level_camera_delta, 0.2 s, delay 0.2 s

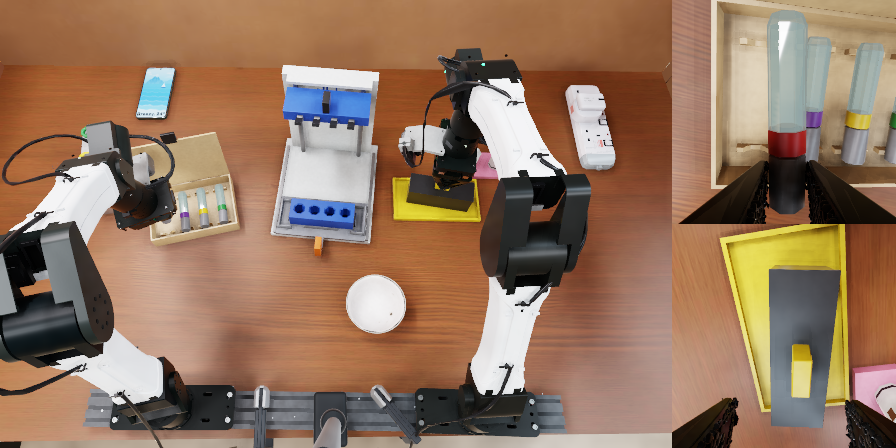R 202 766 452, -4 100 -1, 18 2 98, 49. L -329 811 389, 7 97 23, 95 -13 30, 16. Camera 886, 0 91 41, 100 0 0

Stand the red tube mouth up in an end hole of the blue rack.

R422395479532488533501 L544436500514463448484
